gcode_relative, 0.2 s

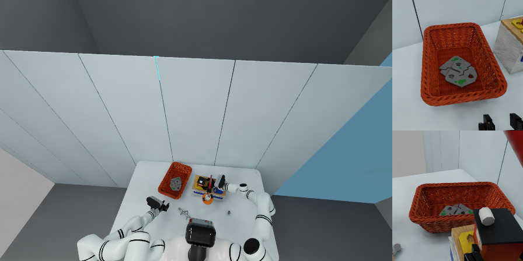R 460 -49 170, 34 75 -56, 91 -41 0, 61. L 299 236 151, 60 -26 -75, -40 -92 -1, 33. Camera -67 14 1340, 68 2 -73, 5 -100 2

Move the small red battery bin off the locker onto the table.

T1 G91 G1 X0.6 Y2.0 Z-1.6 A0.0 B-0.4 C0.2 S21.1
T2 G91 G1 X0.0 Y0.0 Z0.0 A0.0 B0.0 C0.0 S34.2
